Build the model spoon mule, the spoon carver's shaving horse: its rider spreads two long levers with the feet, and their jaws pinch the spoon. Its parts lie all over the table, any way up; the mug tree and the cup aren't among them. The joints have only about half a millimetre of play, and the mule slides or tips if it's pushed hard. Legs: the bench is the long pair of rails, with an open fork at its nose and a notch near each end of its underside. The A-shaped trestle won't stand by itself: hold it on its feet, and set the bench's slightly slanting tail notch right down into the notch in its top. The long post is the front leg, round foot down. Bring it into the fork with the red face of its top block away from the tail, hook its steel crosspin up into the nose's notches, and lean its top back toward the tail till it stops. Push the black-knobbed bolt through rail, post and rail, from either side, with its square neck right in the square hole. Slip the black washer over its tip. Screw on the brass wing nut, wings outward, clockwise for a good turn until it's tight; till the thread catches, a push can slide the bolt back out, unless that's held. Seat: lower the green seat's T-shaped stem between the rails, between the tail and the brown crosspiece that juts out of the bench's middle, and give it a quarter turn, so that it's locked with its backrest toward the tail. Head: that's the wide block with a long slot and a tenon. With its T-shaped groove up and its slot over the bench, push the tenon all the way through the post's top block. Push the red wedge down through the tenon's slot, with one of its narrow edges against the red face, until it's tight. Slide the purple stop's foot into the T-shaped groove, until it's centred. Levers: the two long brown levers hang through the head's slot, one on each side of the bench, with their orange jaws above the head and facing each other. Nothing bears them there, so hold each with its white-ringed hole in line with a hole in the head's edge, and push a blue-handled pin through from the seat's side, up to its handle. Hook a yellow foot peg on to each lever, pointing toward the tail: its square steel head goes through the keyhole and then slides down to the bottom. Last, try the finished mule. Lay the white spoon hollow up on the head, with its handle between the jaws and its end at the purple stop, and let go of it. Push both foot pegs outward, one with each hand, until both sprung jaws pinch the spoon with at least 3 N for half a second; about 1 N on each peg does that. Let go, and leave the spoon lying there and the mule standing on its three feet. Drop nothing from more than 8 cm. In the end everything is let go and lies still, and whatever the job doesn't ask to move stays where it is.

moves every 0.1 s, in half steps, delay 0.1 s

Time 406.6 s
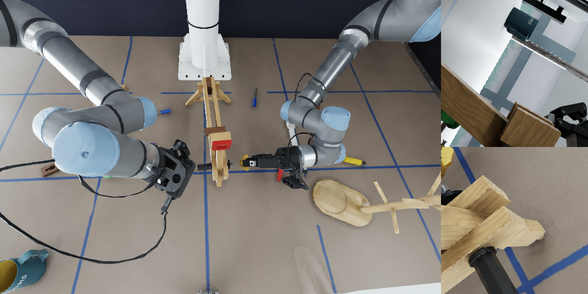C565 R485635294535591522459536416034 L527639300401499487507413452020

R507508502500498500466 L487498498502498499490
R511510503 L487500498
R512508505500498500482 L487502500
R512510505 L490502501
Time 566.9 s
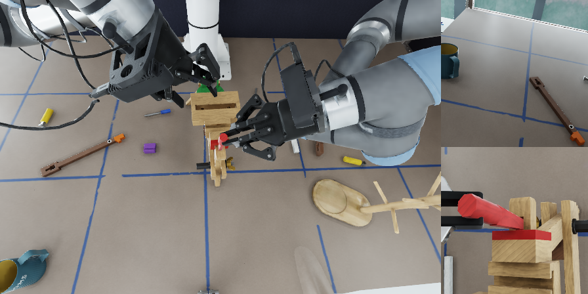C565 R497582315544590503410544495078 L508586294416555495484484597015

L499520504
L499520504
L499520504
L499520504
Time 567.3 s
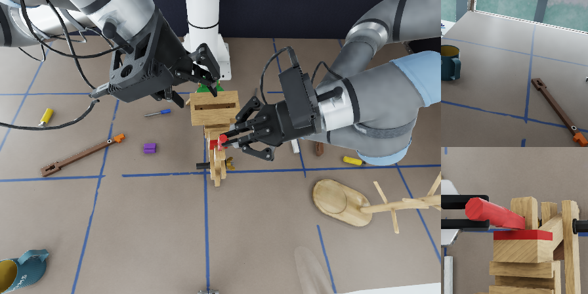C565 R497582315544590503410544495078 L508588294416553494483485597015

L501520504
L501518504
L501514502
L501512502
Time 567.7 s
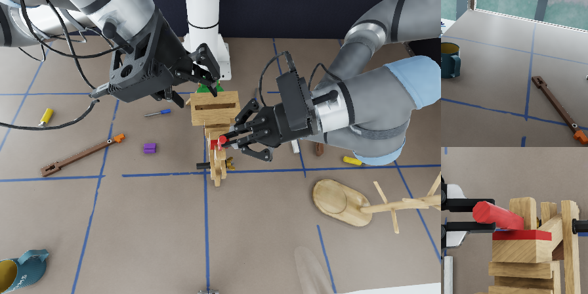C565 R497582315544590503410544495078 L508590295416554494483485597015

L499512502
L499510502
L499508502
L501508502
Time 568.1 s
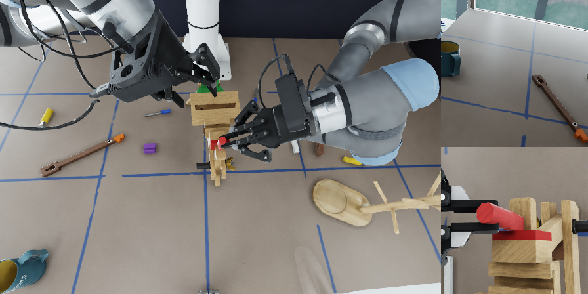C565 R497582315544590503410544495078 L508592295416554494483485597015

L501510502
L501510502
L501510502
L501508502
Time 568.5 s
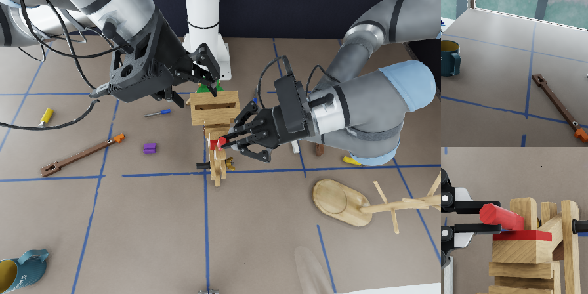C565 R497582315544590503410544495078 L508593295416553494483485597015

L501508502
L501510502
L501512502
L501512502
L501510502
L501510502
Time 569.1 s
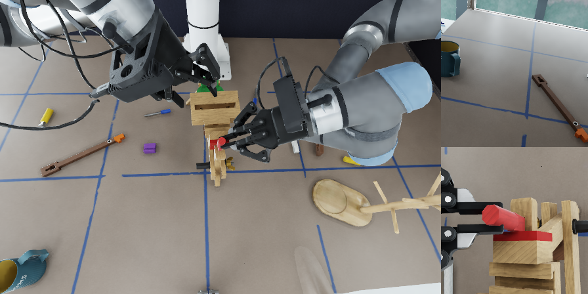C565 R497582315544590503410544495078 L508593295416553493483485597015

L502508501
L502508501
L502508501
L502508501
L502508501
L502508501
L501508502
L501506502
L501506502
L502506501
L502506501
L501504502
L500502500
L500502500500500500514
L500502500500500500513
L501502502500500500513
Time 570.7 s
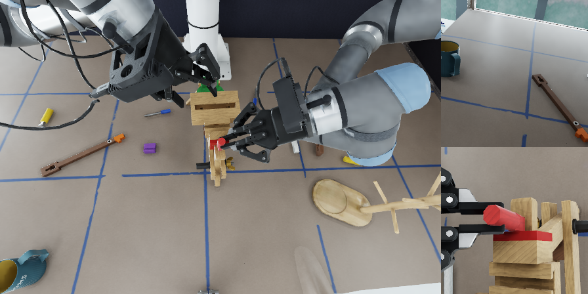C565 R497582315544590503410544495078 L508594295416553493483485598015

L501502502500500500513
L501502502500500500513
hold
hold
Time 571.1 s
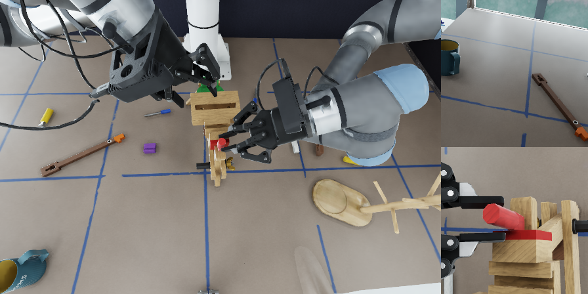C565 R497582315544590503410544495078 L508594296416553494483485598028

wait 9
L531480499
L588444503
L617426507
L606432506
L575452507
L545472503
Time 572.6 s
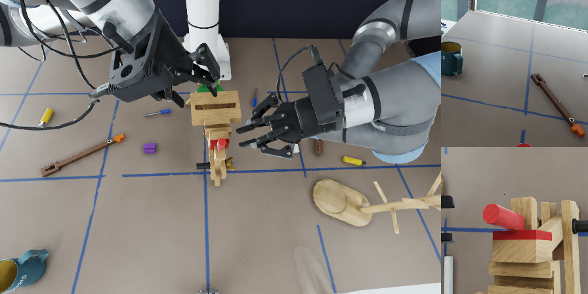C565 R497582315544590503410544495078 L518587296415553494483485598028

L523484501
L513492500
L506494500
L504496499
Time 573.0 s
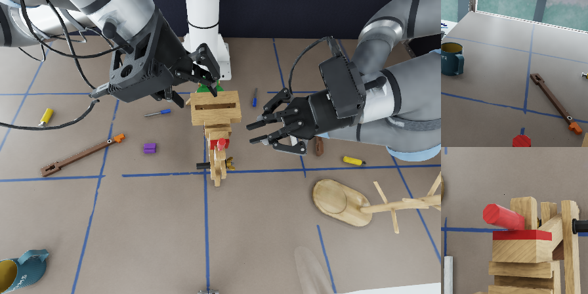C565 R497582315544590503410544495078 L522585297415553494483485598028

hold
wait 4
R480512504497502503500
R431544512490506509500
R362582527482512518500
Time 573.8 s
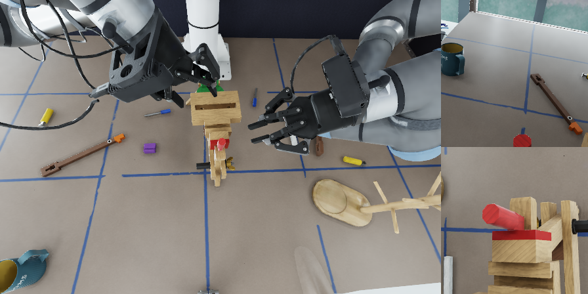C565 R496583315544590502410544495078 L523584297416553493483485598028

R292608545473516527500
R318592542478514523500
R293584553473514529500
R294566557475514528500
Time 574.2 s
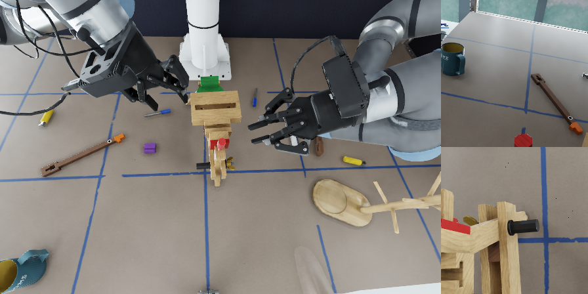C565 R477593319536593492407535497078 L523584296416553493483485597028

R317550552476510526500
R366532540482508518500
R416518525489504512500
R455508516493502506500
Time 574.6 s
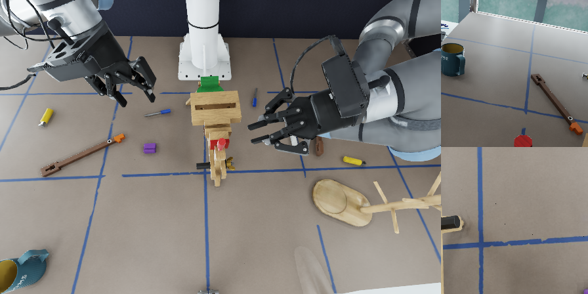C565 R455600325525595481403525499078 L523584296415553493483486598028

R479504506
R490502503
R496500501
hold
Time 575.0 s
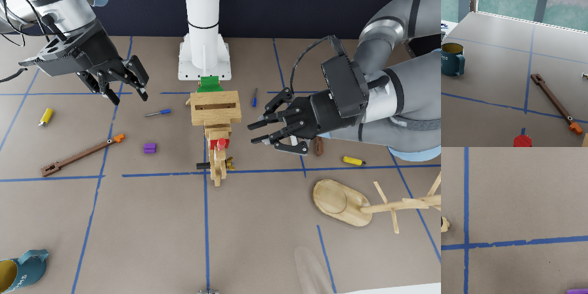C565 R451601326523595479403524499078 L523584297415553493483485598028

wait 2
R500506500
R500522500499502502500
R498548499495502506500
R495578497490504509500
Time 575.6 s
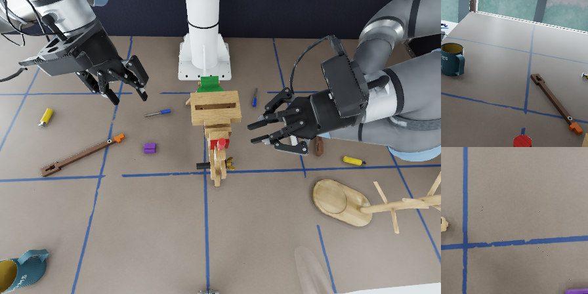C565 R451602326523595479403523499078 L523584297415553493483485598028

R492610500486506515500
R488636503479506519500
R484658511475506520500
R481672520469506522500
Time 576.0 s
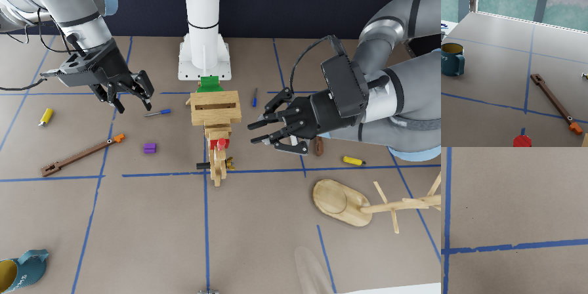C565 R450613326517595473402518500078 L523584297415553493483485598028

R478680532465504523500
R475682543461504522500
R473678556458502519500
R472668567455500518500
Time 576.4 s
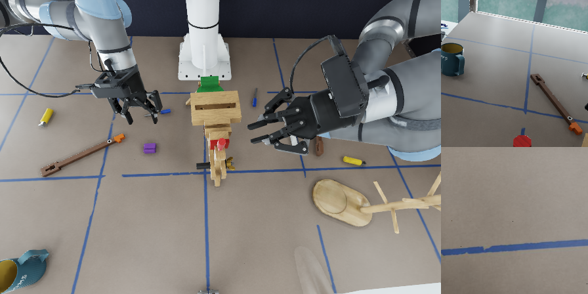C565 R448635330507591460400508500078 L523584297415553493483485598028

R469654578454496514500
R469638586453494510500
R467618593454492505500
R468598595455492503500
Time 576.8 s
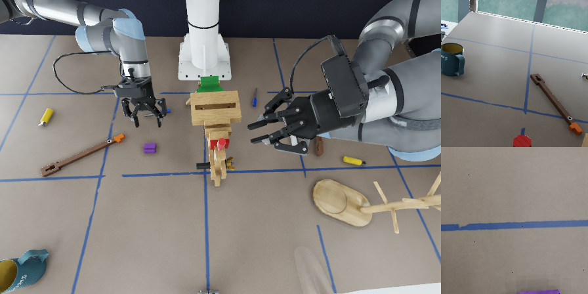C565 R445652337502584445400502498078 L523584297415553493483485598028

R470580595458490500500
R470562588462490499500
R473546579468490497500
R478534565474492497500
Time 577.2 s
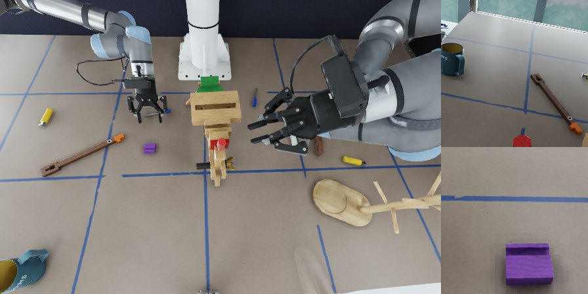C565 R440664349504571430400500494078 L523584297415553493483485598028

R483522549480494497500
R489514533489496497500
R493508519493498498500
R497504509
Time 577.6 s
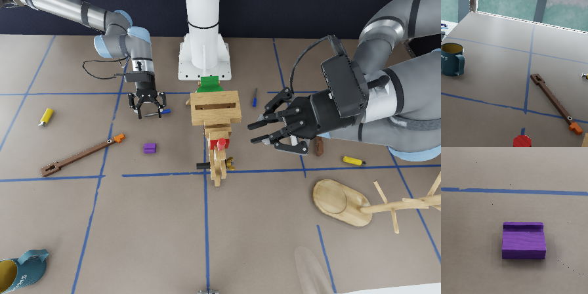C565 R438667356507564424400500491078 L523584297415553493483485598028

R499502502
R498502501
hold
hold
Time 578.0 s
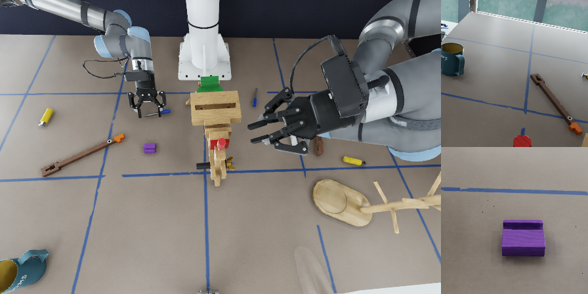C565 R438668357508564423400500491078 L523584297415553493483485598028

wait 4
R505504455
R514506366
R519502319
R517500339
R513496383
R507496431
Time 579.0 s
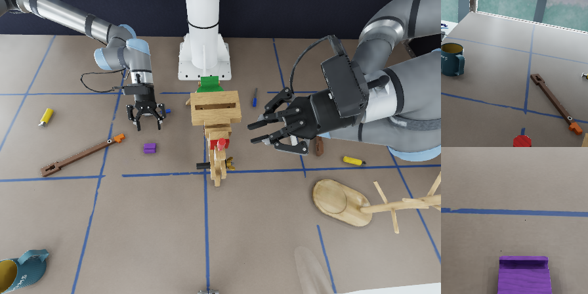C565 R439669340507564423400500491078 L523584297415553493483485598028

R504496465
R503496482
R502498491
R501498496
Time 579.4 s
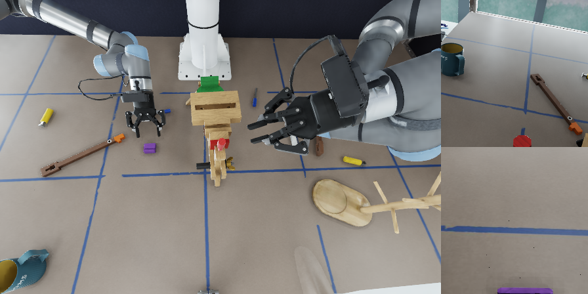C565 R440669334507564423400500491078 L523584297415553493483485598028

hold
hold
hold
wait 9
R501504496500502500483
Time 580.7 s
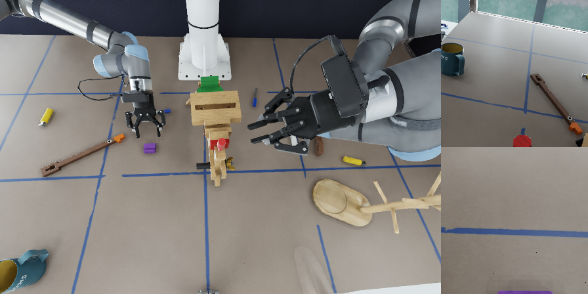C565 R440668334507564423400500491078 L523584297415553493483485598028

R502508491500502500483
R502512485500502500483
R502516479
R503520474
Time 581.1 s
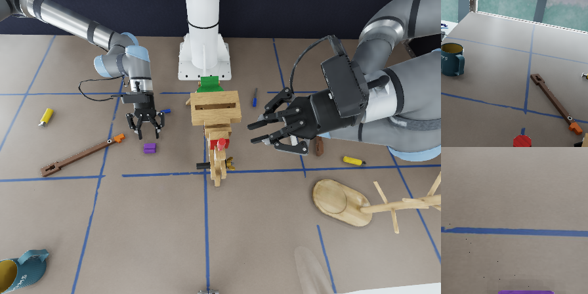C565 R440669333507564423400500491062 L523584297415553493483485598028

R502522472
R501518475
R500514479
R501512483
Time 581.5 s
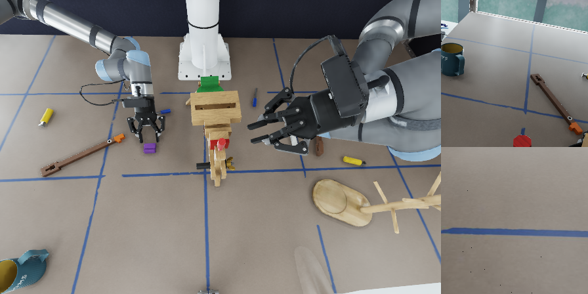C565 R440671331507564423400500492061 L523584297415553493483485598028

R500508487
R501506489
R500504494
R501502496500500500460
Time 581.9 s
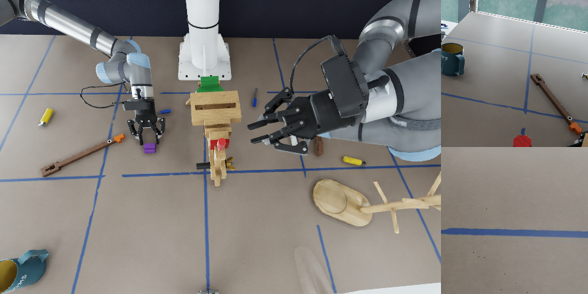C565 R441673329507564423400500492061 L523584297415553493483485598028

R501502496500500500460
R501500496500500500460
hold
R499500498500500500460
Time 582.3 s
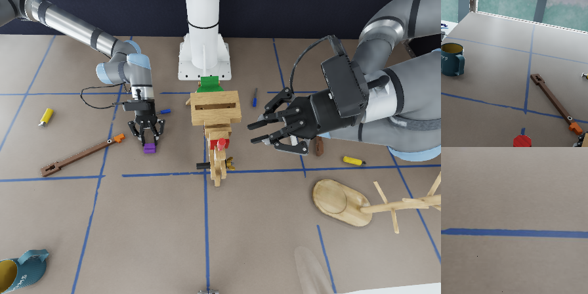C565 R441673329507564423400500492044 L523584297415553493483485598028

R500500500500500500460
R500500500500500500460
R500500500500500500460
hold
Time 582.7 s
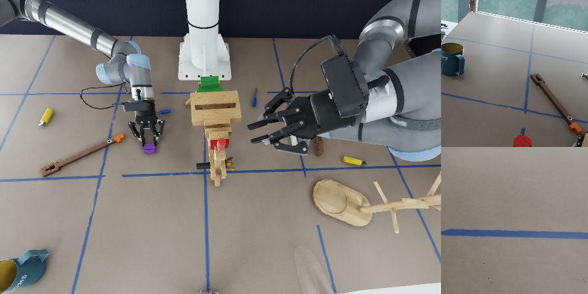C565 R441673329507564423400500492044 L523584297415553493483485598028

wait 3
R499494502
R499486504
R500476506
R498470507
R498464509
R498462509
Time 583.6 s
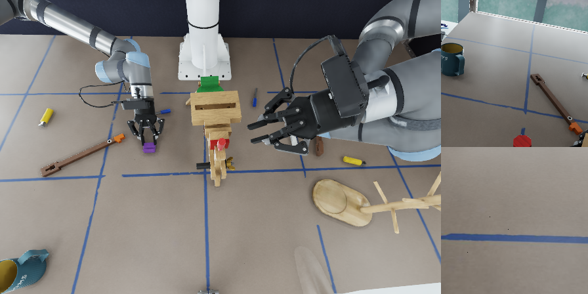C565 R441671329507564423400500492044 L523584297415553493483485598028

R499462511
R499464511
R500468508
R500472508
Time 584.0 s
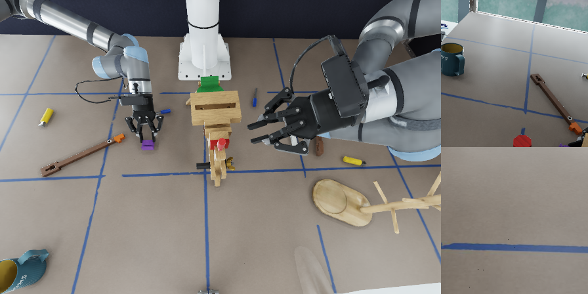C565 R440666330507564423400500492044 L523584297415553493483485598028

R500480506
R499488504
R499492504
R501496502
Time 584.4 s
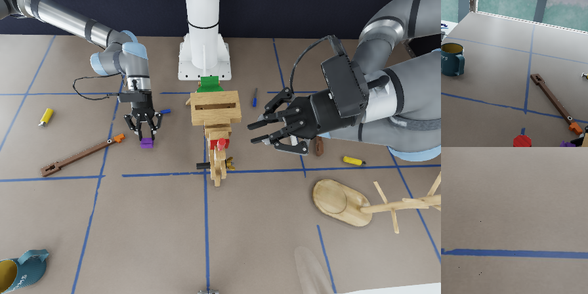C565 R440663330507564423400500492044 L523584297415553493483485598028

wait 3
L502498506501498504500
L505488524506492513500
L509476545509488524500
L514462569515484537500
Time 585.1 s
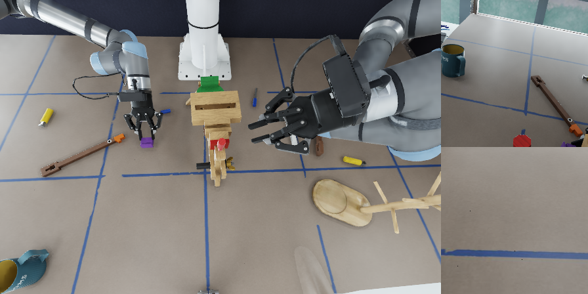C565 R440663331507564423400500492044 L523584297415552493482485597028

L518454580519484542500
L516456575518488539500
L513466557515492529500
L507478538510496518500
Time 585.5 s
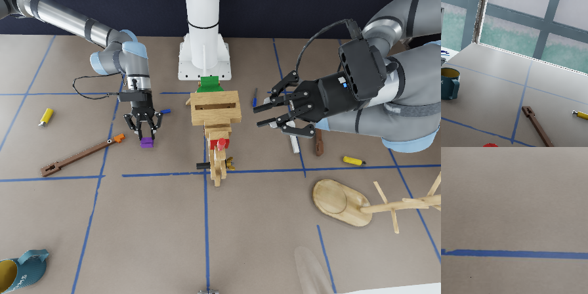C565 R440663331507564423400500492044 L525579305408539490479475595028

L502488522505498509500
L500496513
L498498507
L497500505
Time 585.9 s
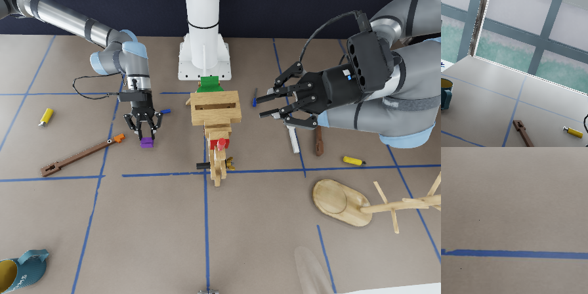C565 R440663331507564423400500492044 L526577308406534489479472594028

hold
hold
hold
L499514502503500503500
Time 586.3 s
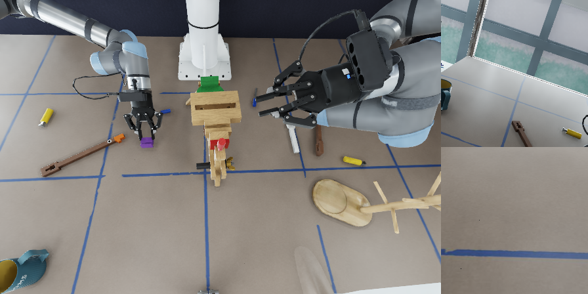C565 R440663331507564423400500492043 L526577309406533489479471594028

L499548511508498512500
L501592525514496525500
L507634544521494535500
L517656564528492544500
L526654574530494545500
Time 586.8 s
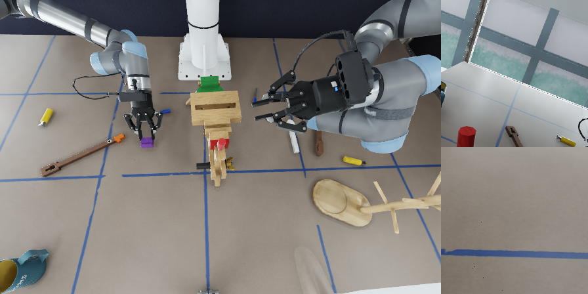C565 R440663331507564423400500492043 L525586312404526490481465592028

L527626569526494538500
L524586551521496527500
L516552533513498517500
L511528517507498508500
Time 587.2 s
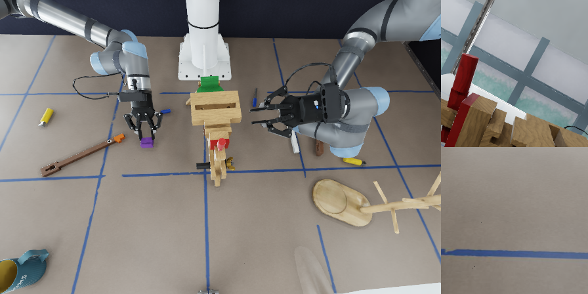C565 R440663331507564423400500492043 L528602320401511489485452587028

L507514508
L503506503
L502504501
hold
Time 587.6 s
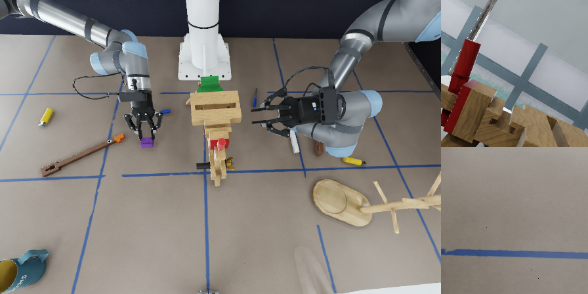C565 R440663331507564423400500492043 L529604321401508489486450586028

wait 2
R500498500
R503492495501504496490
R505484490503510489490
R511470482504518480490
R515458473507524469490
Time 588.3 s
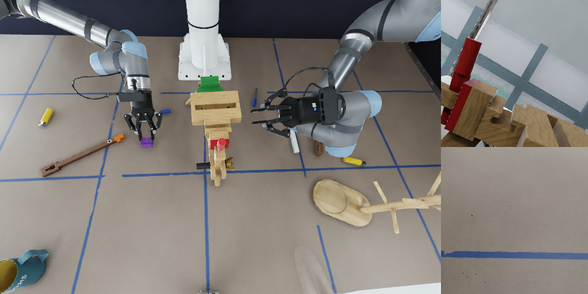C565 R440662330507564423400502493043 L529605321401508489486450586028

R519444465509532460490
R521430458510540451490
R524418453513546444490
R525406451515552439490
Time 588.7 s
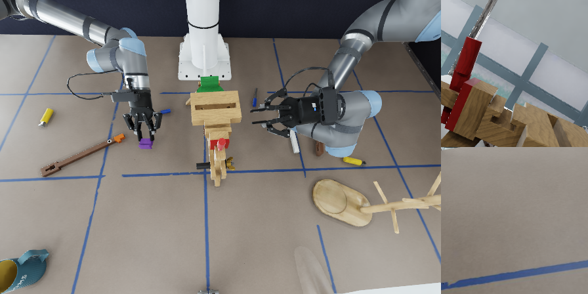C565 R442656326507565425402517506043 L529605321401509489486450586028

R524396449515556433490
R522386448516562428490
R520378448518566426490
R516370449519568423490
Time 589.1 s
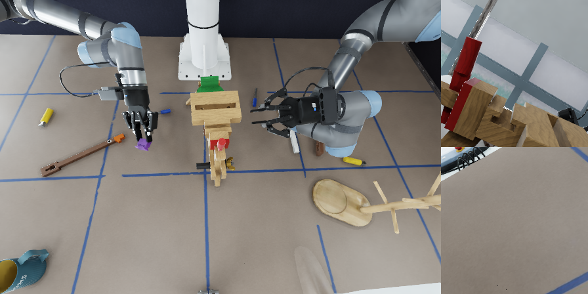C565 R445645320508568427414541529043 L529605321401509489486450586028

R515364452518570421490
R512358455518572421490
R507356460518572421490
R504356465518572421490
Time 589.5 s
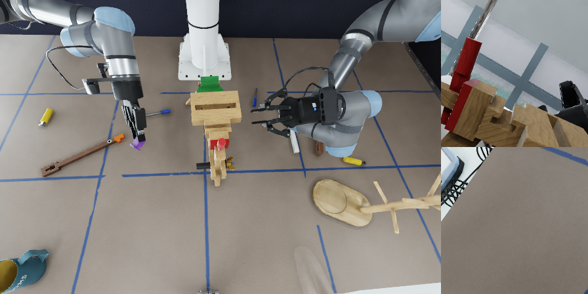C565 R447629314510571430443562555043 L529605321401509489486450586028

R502358470519570423490
R497362476520568425490
R495366483519564430490
R494374487518560434490
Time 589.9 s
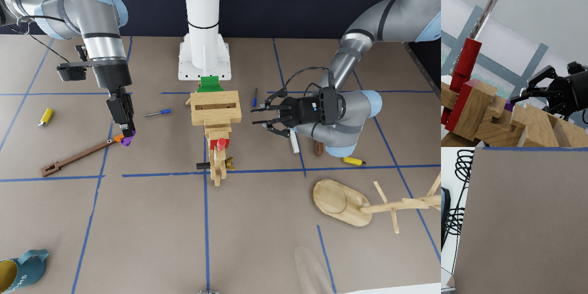C565 R447612310512573433484569571043 L529605321401509489486450586028

R493382492517556439490
R493394496515552445490
R491406498515546452490
R492420502513538461490
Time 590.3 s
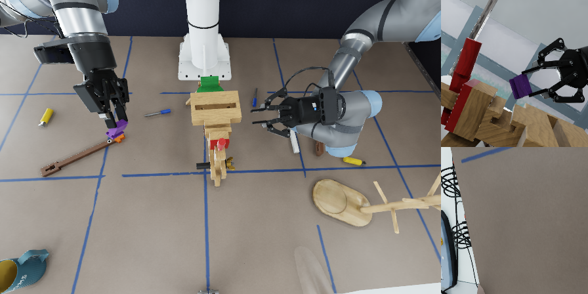C565 R446598309515574435519563575043 L529605321401508489486450586028

R494436502509530468490
R497454503508522477490
R499470502504514486490
R498482501502508491490
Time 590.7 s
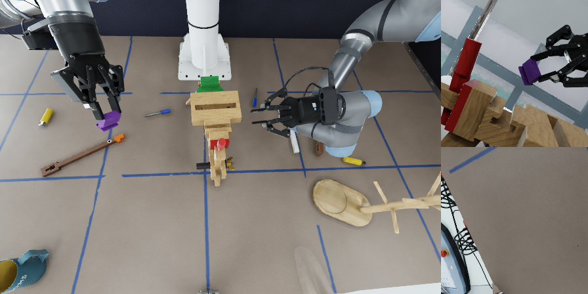C565 R445590309517575436537555574043 L529605321401508489486450586028

R500490500501504496490
R500494500
R500496500
hold
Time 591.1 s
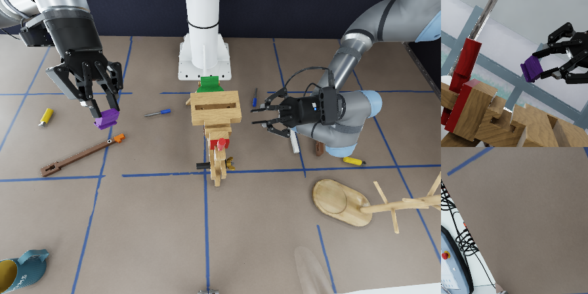C565 R445588309517575436541554574043 L529604321401508489486450586028

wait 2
R504502501501502498490
R516506497502506493490
R534510494504514486490
R556518492508522477490
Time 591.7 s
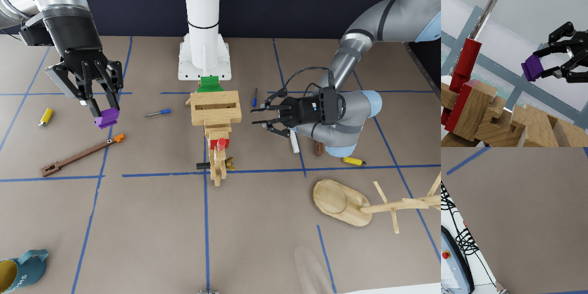C565 R446588309518575436543553573043 L529604321401508489486450586028

R578524489512532469490
R599526489516540462490
R616528489518546455490
R627530491521550450490
